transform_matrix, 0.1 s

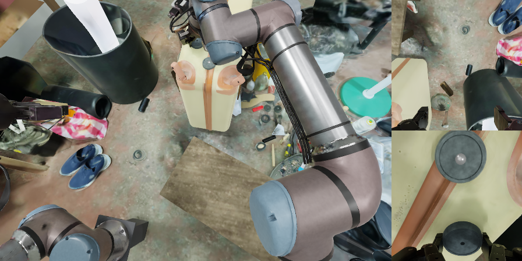R 756 163 588, 38 22 -90, -50 87 0, 55. L 369 462 730, 48 0 -88, -1 100 0, 87. Camera 228 31 1129, 31 13 -94, 17 -98 -8
right matrix: -0.781 -0.496 0.379 0.756 -0.445 0.869 0.217 0.163 -0.437 0.001 -0.899 0.588; gripper: 0.055
left matrix: -0.876 -0.014 0.483 0.369 -0.014 1.000 0.005 0.462 -0.483 -0.003 -0.876 0.730; gripper: 0.087

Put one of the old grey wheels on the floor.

right matrix: -0.781 -0.496 0.379 0.752 -0.446 0.868 0.218 0.149 -0.437 0.001 -0.899 0.614; gripper: 0.015
